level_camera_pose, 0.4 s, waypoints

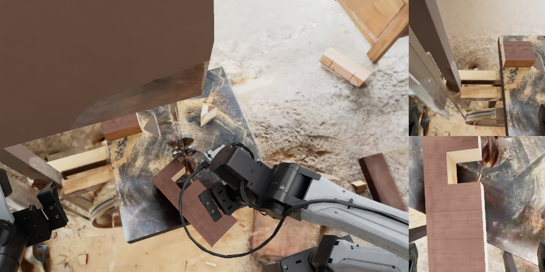R 36 666 185, -39 88 26, 75 15 65, 98. L -314 492 120, -28 56 78, 94 1 33, 98. Camera 812, 0 90 44, 100 0 0
R509666296461588526575515565098 L421623280472556578594501533098

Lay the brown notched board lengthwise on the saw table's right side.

R496680297459589518571519568098
